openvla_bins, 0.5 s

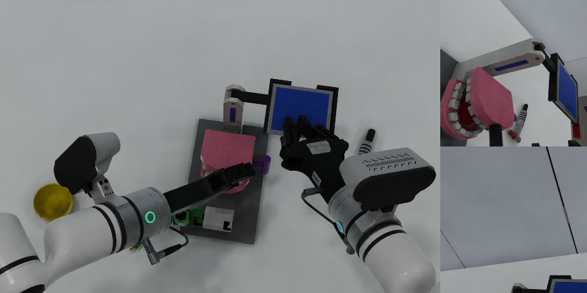R 99 -28 879, -37 -63 68, 91 -10 40, 9. L 22 40 879, 70 -23 68, 56 -41 -72, 26. Camera 1029, 0 -33 -94

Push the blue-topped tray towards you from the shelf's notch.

133 97 141 71 145 135 35 140 124 131 144 166 87 83
